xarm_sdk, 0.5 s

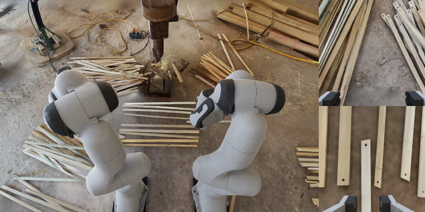R 423 -195 40, 2 1 -100, 100 1 2, 26. L 440 512 183, 0 0 -100, 100 0 0, 78. Camera -189 29 1140, 54 3 -84, 2 -100 -2
right.set_servo_cartesian([423.4, -194.7, 39.9, 178.8, -0.4, 90.7])
right.set_gripper_position(280)
left.set_servo_cartesian([439.8, 512.1, 182.8, 179.9, -0.2, 90.0])
left.set_gripper_position(846)

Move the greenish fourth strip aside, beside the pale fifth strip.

right.set_servo_cartesian([439.7, -48.2, 58.3, 179.9, 0.2, 87.4])
right.set_gripper_position(279)
left.set_servo_cartesian([439.9, 512.2, 182.8, 179.8, -0.3, 90.1])
